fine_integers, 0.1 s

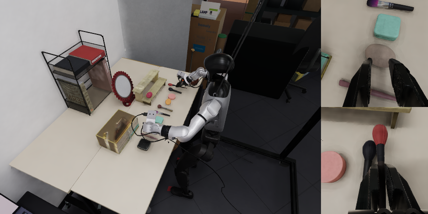R 298 -252 46, 73 7 -68, 8 -100 -2, 9. L 306 190 67, 16 -69 -71, -97 -24 1, 23. Camera -14 859 974, 26 -65 -71, -93 -37 0
29782,-25205,4649,-28299,-1015,-12339,900,30559,18973,6659,19933,-15569,8148,2323

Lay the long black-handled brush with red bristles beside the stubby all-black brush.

30402,-27563,3506,-28641,-80,-12694,0,30568,18965,6673,19926,-15569,8143,2350
